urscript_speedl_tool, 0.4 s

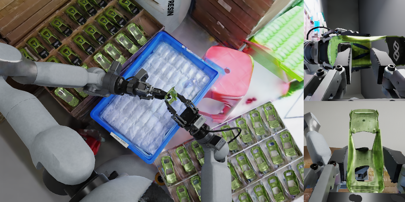R 68 857 221, -63 -54 56, 67 0 75, 46. L 54 867 232, 95 -19 -26, -16 -98 15, 27. Camera 1244, 0 97 24, 100 0 0

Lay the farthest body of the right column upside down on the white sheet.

speedl(in_tool([0.000, 0.001, 0.000, 0.00, 0.00, 0.00]), a=5) # right
rq_move(165) # right
speedl(in_tool([0.000, -0.002, -0.004, 0.00, -0.01, 0.02]), a=5) # left
rq_move(151) # left
